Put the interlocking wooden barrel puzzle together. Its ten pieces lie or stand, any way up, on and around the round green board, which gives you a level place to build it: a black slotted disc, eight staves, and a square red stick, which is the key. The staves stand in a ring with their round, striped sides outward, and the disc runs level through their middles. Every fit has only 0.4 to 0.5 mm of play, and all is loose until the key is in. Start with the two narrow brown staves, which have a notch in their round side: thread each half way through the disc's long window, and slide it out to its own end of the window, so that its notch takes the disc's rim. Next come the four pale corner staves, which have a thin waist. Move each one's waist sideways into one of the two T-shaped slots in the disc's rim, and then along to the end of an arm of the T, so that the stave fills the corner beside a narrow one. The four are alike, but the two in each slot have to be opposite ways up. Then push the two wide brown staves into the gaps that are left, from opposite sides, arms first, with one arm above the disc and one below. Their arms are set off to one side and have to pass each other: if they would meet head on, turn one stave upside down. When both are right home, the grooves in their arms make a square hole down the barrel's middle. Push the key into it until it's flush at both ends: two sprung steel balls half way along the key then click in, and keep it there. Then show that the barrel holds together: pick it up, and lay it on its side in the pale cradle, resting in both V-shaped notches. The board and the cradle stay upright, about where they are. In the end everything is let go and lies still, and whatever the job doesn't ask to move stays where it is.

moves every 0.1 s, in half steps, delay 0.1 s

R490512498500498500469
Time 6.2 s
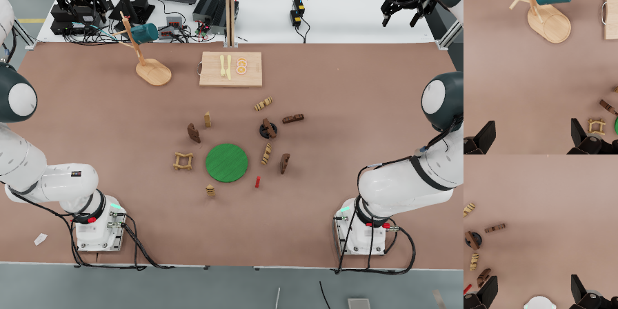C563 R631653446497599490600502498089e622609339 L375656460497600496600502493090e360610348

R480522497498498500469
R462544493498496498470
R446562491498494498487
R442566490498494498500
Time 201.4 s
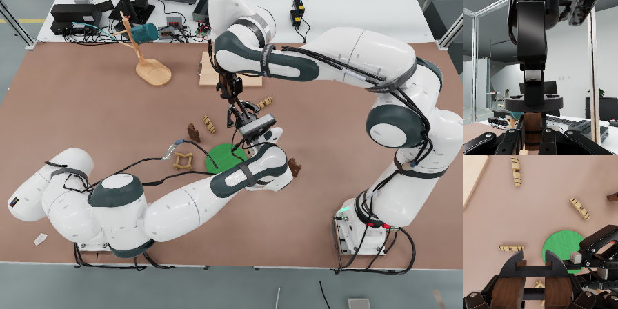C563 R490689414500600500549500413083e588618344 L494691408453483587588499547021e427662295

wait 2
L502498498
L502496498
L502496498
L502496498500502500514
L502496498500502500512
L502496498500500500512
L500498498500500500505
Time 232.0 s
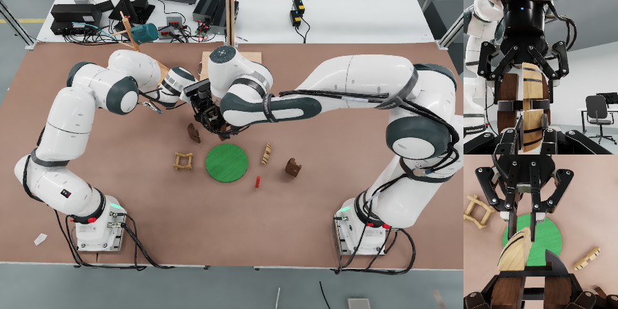C563 R490714388502600499587499549083e592614336 L481716395543470415411501455024e397657391

R496498508 L500504504
R496498506 L500504504
R496498506 L502504500
R496498506 L502504498
R496498506 L504504496
R496498506 L504502494
R496498506 L504502494
R496498506 L504502494
R496498506 L504502494
R496498506 L504502494
R496498506 L504502494
R496498506 L504502496
R496498506 L504502496
R496498506 L504502496
R496498506 L504502496
R496498506 L504502496
R496498506 L504502496
R496498506 L504502496
R496498506 L504502496
R496498506 L504502496
R496498506 L502502498
R496498506 L502502502
R496498506 L500502504
R496498506 L498502508
R496498506 L496502510
R496498506 L496502512
R496498506 L494502512
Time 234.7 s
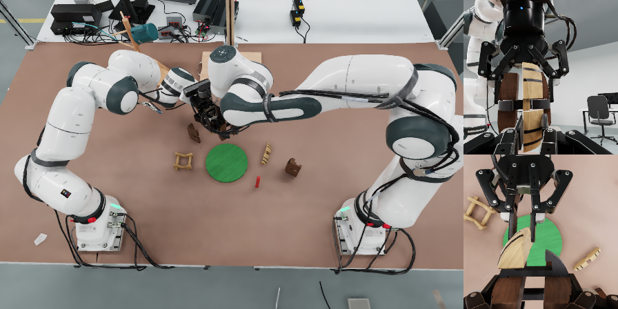C563 R489713389500600500587500549083e592614336 L481716395543469415411501454024e397657391

R506502496 L494502514
R506502490 L492502516
R506502490 L492502516
R506502490 L492502516
R506502490 L492504518
R506502490 L492504518
R506502490 L492502518
R506502492 L492502518
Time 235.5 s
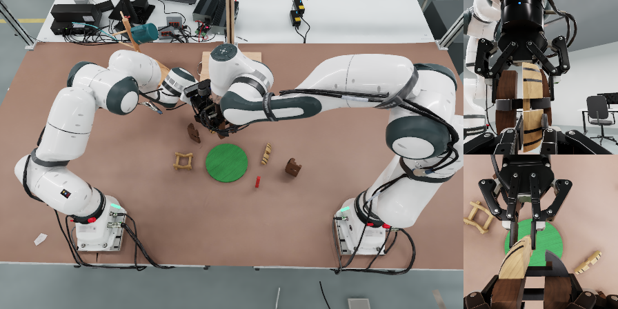C563 R489713390499600500587500549083e592614336 L482716395543469415411501454024e397657391

R504502496 L492502516
R504502500 L494502514
R502502502 L496500508
R502502502 L496496502
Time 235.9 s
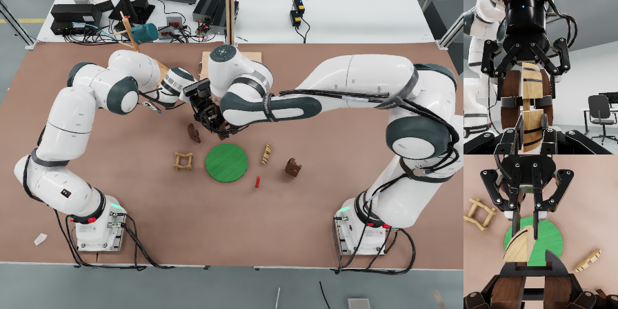C563 R489713389500600500587500549083e592614336 L481717397544469416412502453024e397658392

L498492496
L500492496
L500492496
L500494496
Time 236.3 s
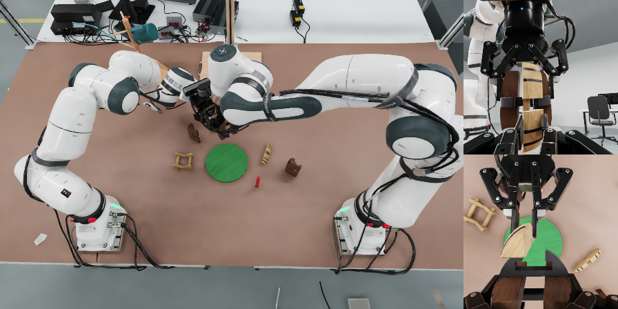C563 R489713389500600500587500549083e592614336 L481717397543468415411502454024e397659393

L500496496
hold
hold
hold
hold
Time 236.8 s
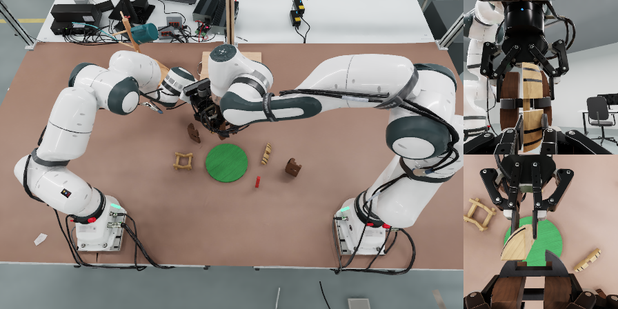C563 R489713389500600500587500549083e592614336 L481716397543468415411502454024e397659393

L500498496500502502490
L502498492
L504498490
L506500488
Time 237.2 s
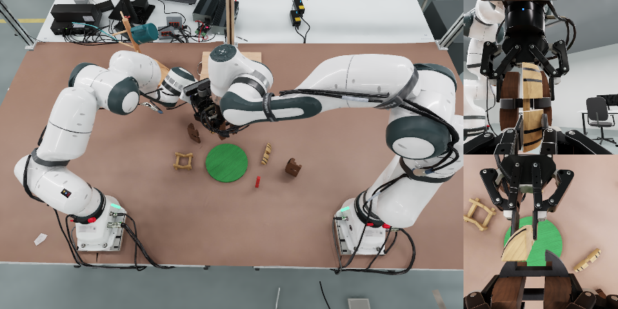C563 R489713389500600500587500549083e592614336 L481716397542468415411501455024e397659392

L506500486
L506502486
L506502486500500502490
L504504488
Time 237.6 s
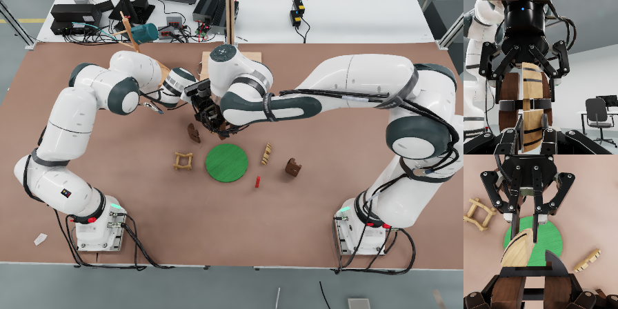C563 R489713389500600500587500549083e592614336 L482716396542467415411501455024e397659392

L504504488
L504504488
L504502490
L504502490
L504502492
L504500496
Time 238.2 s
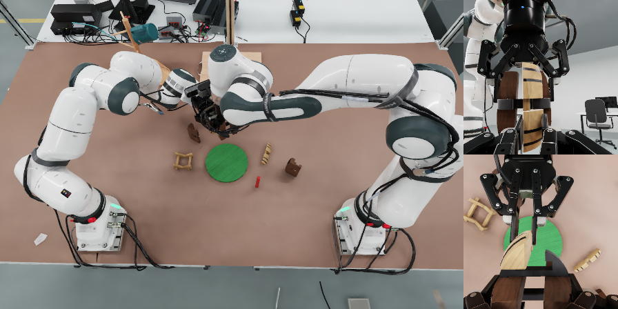C563 R489713389501600500587500549083e592614336 L482716394541467415410500456024e397659392

hold
hold
hold
hold
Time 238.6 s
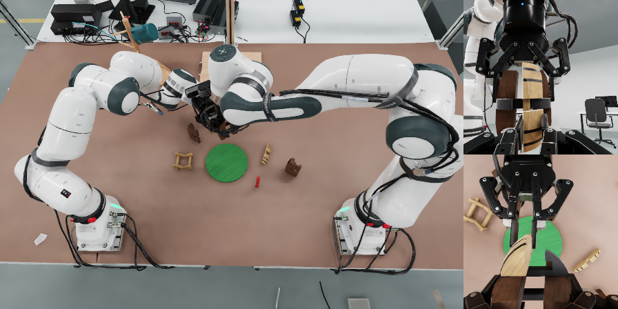C563 R489713389501600500587500549083e592614336 L482716394542468415410500456024e398658392

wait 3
L500500498
L502500494
L506500490
L508500484
L512500482
L513500480
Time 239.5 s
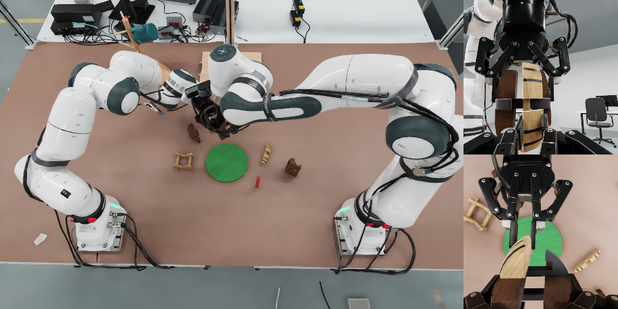C563 R489713389501600500587500549083e592614336 L482716393542468415410500456024e398658391

L515498480
L515498480
L516498482
L514498484
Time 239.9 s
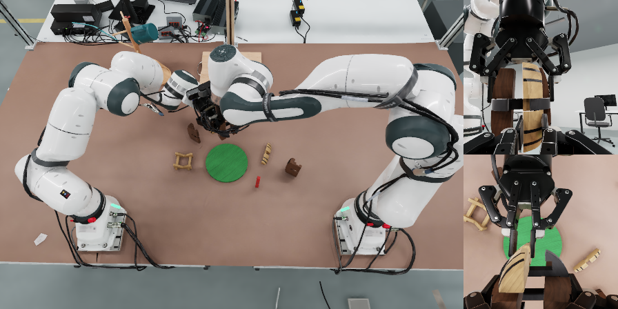C563 R489713389501600500587500549083e592614336 L483716391541468415410500456024e399657390

L512498488
L510498494
L508498496
L508500498
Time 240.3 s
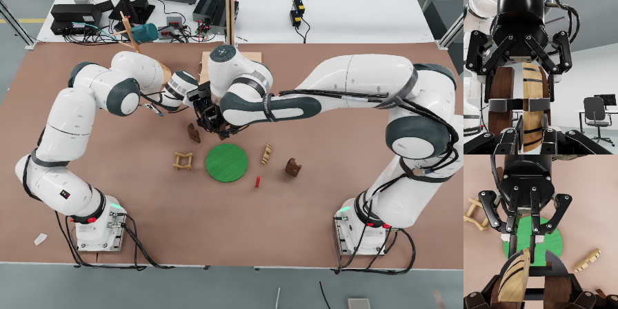C563 R489713389501600500587500549083e592614336 L484716389541469414410500457024e399656390

L504500496
L500500494
L494498492
L490498492
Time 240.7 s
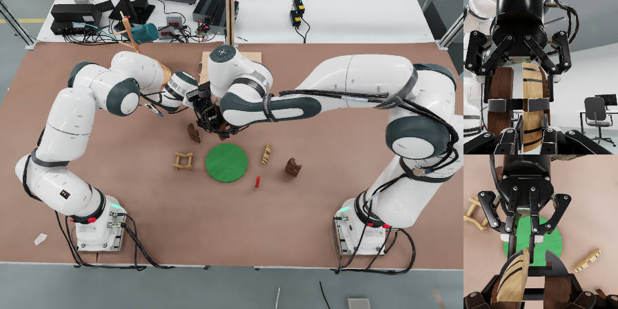C563 R489714388501600500587500549083e592614336 L484716388542468415410501456024e399656389

L488498492
R502498504 L488498492
R502498504 L490498494
R502498504 L492498496
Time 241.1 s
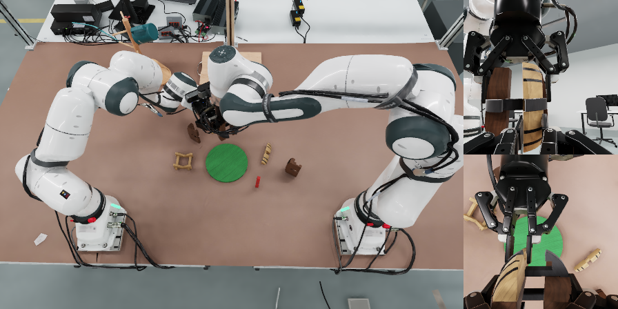C563 R489713388501600500587500550083e592614336 L483716388542468415411501455024e399655389

R502500504 L494498496
R502500504 L496498496
R502500504 L496498496
R502500502 L496498496
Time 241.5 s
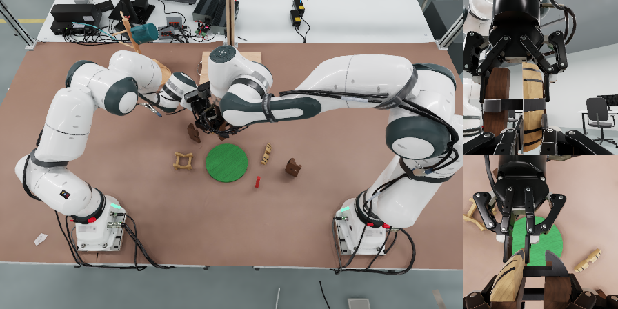C563 R489713389500600500587500549083e592614336 L482716388543468415411500455024e398654389

L496498496
L498500496
L498500496
L498500496
L498500496
L498500496
L498500496
L498500496
L498500496
L498500498
hold
L500500498
L500500498500500500514
L500500498500500500514
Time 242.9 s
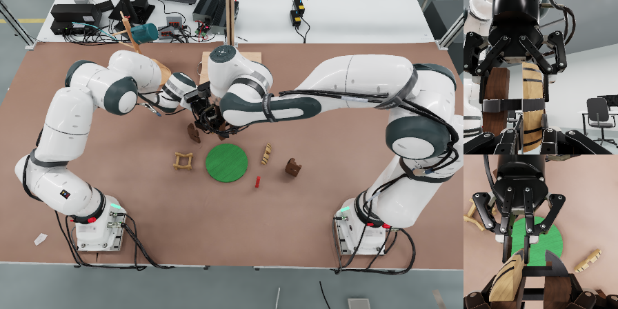C563 R489713389500600500587500549083e592614336 L482716388543468416411501454024e398654389

L500500498500500500514
L500500502500500500507
R498498494 L498502510
R498498494 L498502512
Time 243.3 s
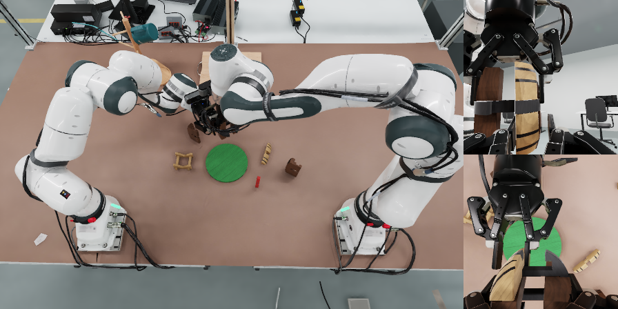C563 R489713390500600500587500549083e592614337 L482716386542468415410501455038e398654389

R498498494 L498502512
R498498494 L498502510
R498498494 L498502510
R498500494 L498502508
R498500494 L500500506
R500500494 L502498504
L504498502
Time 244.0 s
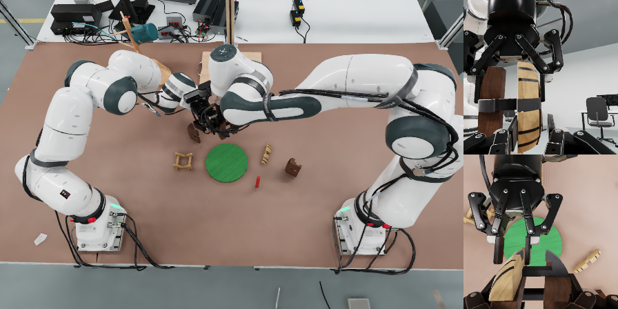C563 R489713389500600500587500549083e592614336 L482716388543468415411501455038e398654389

L502498504
L500500508
L496504516
L493508526
L487514538
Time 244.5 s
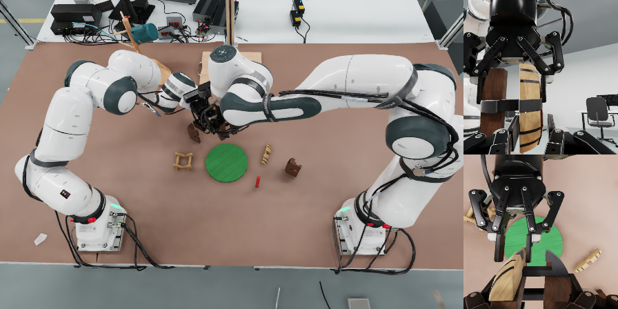C563 R489714389500600500587500549083e592614336 L481716388543468415411501454038e397654390

L481520547
L475528557
L470536565
L472538563496506510500
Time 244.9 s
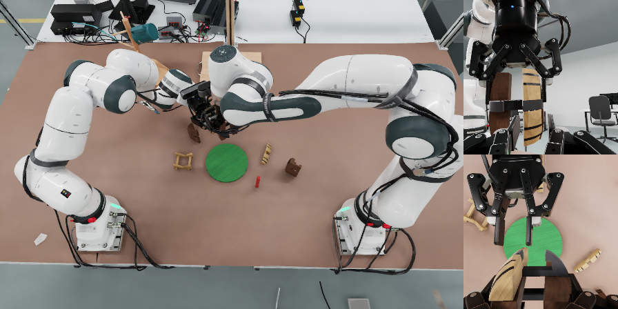C563 R489714389500600500587500549083e592614336 L478717394545469416412502453038e396656391

L475538557496510518500
L485530540497512530500
L493524524497516540500
L498516514499516548500
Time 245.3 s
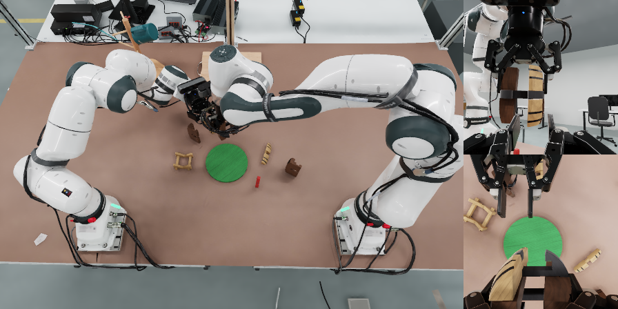C563 R489714389500600500587500549083e592614336 L474720403546472416411491454038e394660394

L502516508499516552500
L504516504501514556500e502474488
L508516502504512560500e502468484
L508516504506510560500
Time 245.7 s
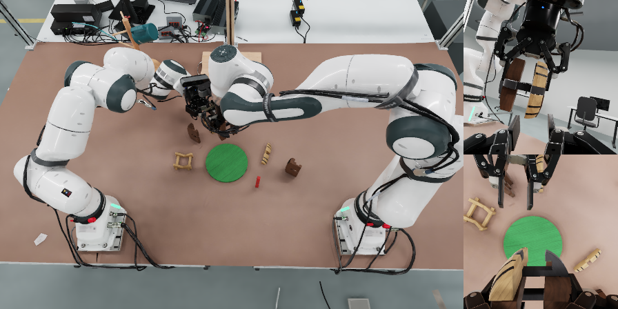C563 R489713389500600500587500549083e592614336 L473721404546479413412472461038e394658394

L508516504504508560500
L506518504504506560517
L504520504504504560517
L504522504504502560517
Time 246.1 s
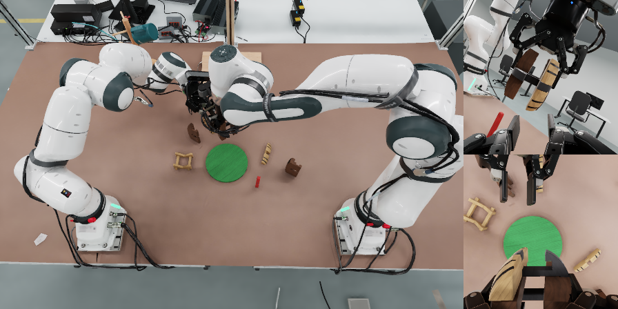C563 R489713389500600500587500549083e592614336 L473721406546494411423447464051e394653391

L504522506502500560500
L502522506502498560500
L502522506502496560500
L500522506504494560500
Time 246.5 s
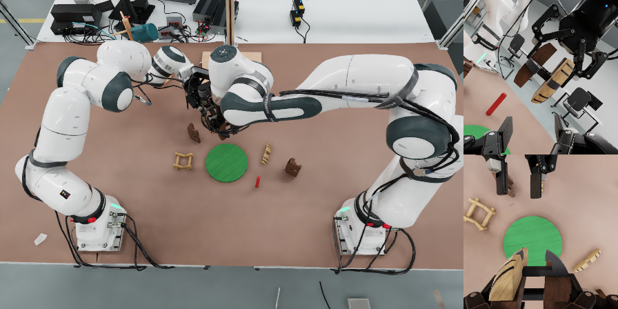C563 R489713389500600500587500549083e592614336 L473722408546504411438430465055e395650389

L500522506504492560500
L500522506504492560500
L500524506502490560500
L500524508502488560500
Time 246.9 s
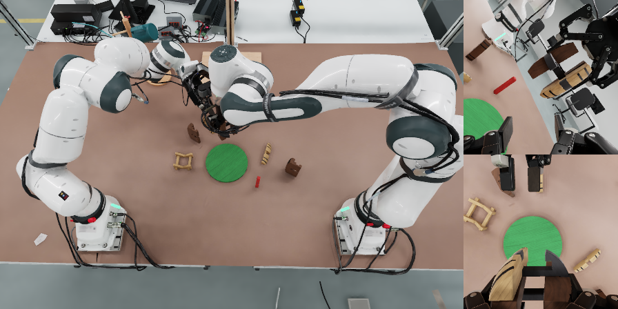C563 R489713389500600500587500549083e592614336 L472724411545517412460416463055e395647386

L500526508504486560500e501472476
L500528510504486558500e499472476
L500526510503484556500
L500524510501482556500
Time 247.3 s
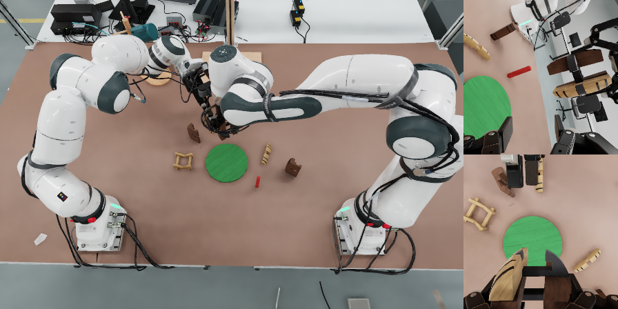C563 R489713389500600500587500549083e592614336 L472727413544531416490408461055e396643383

L500526510503480556500
L498528510503480556500
L498530510503478556500
L498530510503478554500
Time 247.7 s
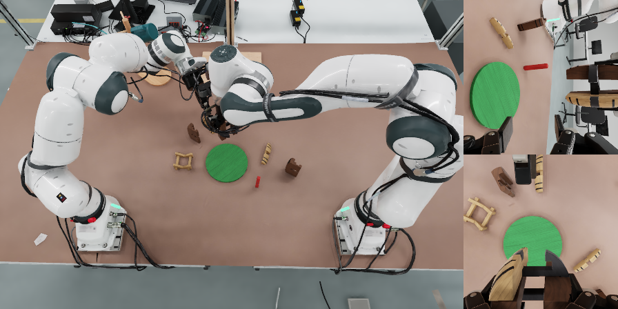C563 R489713389500600500587500549083e592614336 L471729415543540419514409462055e396641380

L498532512505476554500
L498532512505474554500
L496532512505474554500
L496532512505472552500
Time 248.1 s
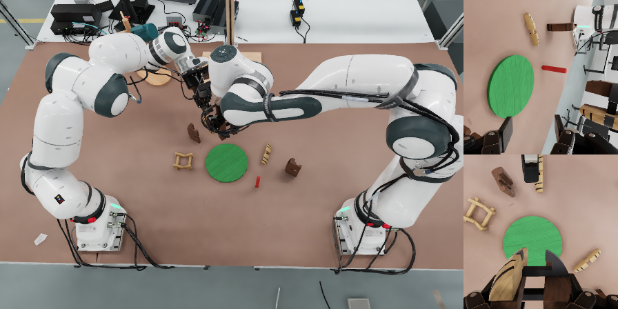C563 R489713389500600500587500549083e592614336 L470733418539553425543417465055e398638377

L496534512507470550500
R502498512 L496536512507468550500
R507498522500502502490 L496536512507468550500
R515500550502506502490 L496536510507466548500
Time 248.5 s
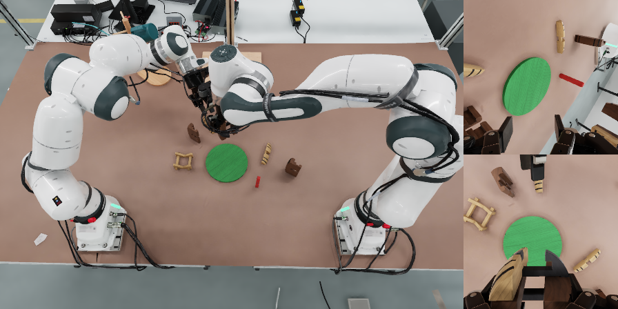C563 R490713390501600500587500549083e593614337 L470737421536563431566431471055e399636374

R522500573502508502490 L496536512507466546500
R516498564 L498528508507476534500
R514498574502506502490 L496528506507476532500
R510498580502506502490 L496530508507472534500
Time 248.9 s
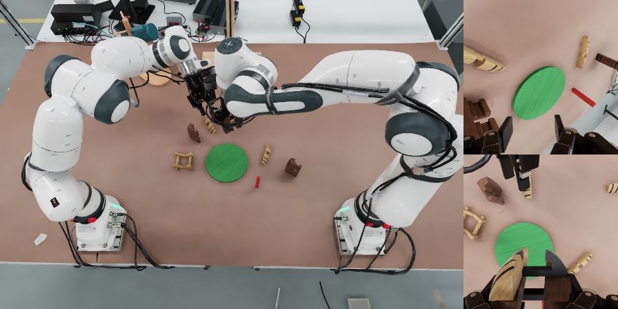C563 R494714397501600500589499545083e593614338 L469740422534570437579443479055e401635371

R504500568 L496526508507476530500
R504502580502506502490 L498528506509474532500e501488480
R504506588502506502490 L498530506509472534500e503488480
R498506576 L500524506509476528500
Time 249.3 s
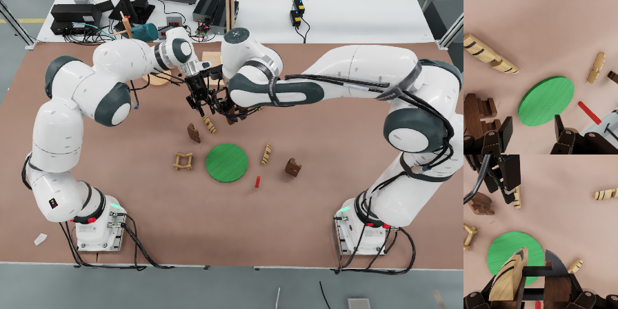C563 R499712408500600501591499541083e594614340 L468745425530576443590457490055e402635369

R500508584502506502490 L502526504509474528500
R500508590502506502490 L500532504509470530500
R496508578502506502490 L500528504509474526500
R498506586502506502490 L498532504509472528500
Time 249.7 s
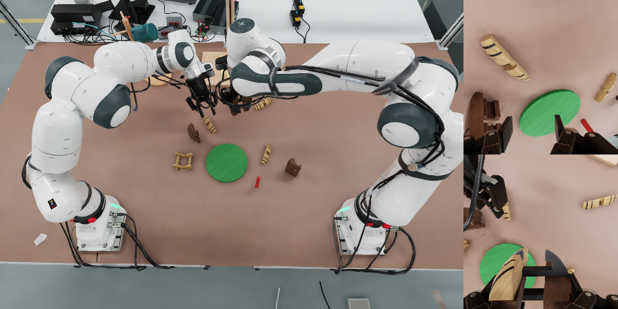C563 R502713418500600502593499538083e593615343 L468749426528581449595468501055e403634367

R500506592502506502490 L498534506511468530500
R498506578 L498528506509472526500
R500508586500506502490 L498532506511470526500
R502508590500508502490 L496536508511468528500
